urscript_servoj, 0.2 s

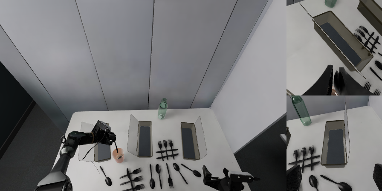R joints -4 1 -30 1 63 8, 110 -312 271, 87 -5 -49, -14 -98 -14, 94. L joints 9 86 -51 -62 57 78, 330 191 223, 39 -66 -64, -64 -70 33, 5. Camera -62 36 976, 68 -4 -73, -5 -100 1
servoj([-0.0720, 0.0226, -0.5236, 0.0174, 1.1061, 0.1442]) # right
rq_move(0) # right
servoj([0.1572, 1.4934, -0.8954, -1.0773, 1.0002, 1.3552]) # left
rq_move(241) # left

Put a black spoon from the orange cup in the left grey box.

rq_move(9) # right
rq_move(255) # left
